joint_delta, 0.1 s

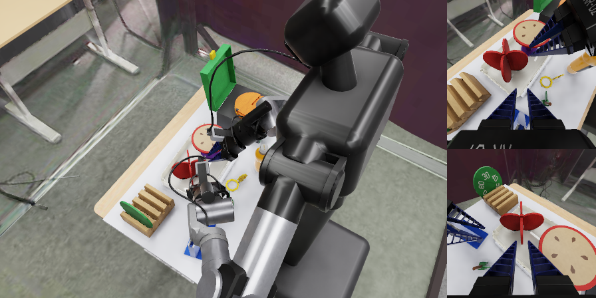R joints -8 -13 44 -117 -2 60 -83, 329 58 138, 56 50 -66, 67 -74 0, 26. L joints 2 66 -36 -125 40 27 89, 283 155 126, 45 -55 -70, -76 -65 2, 25. Camera -57 585 1182, 29 -47 -84, -85 -53 0

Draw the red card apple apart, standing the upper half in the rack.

R472472526500502498550501 L479508491525526474512501
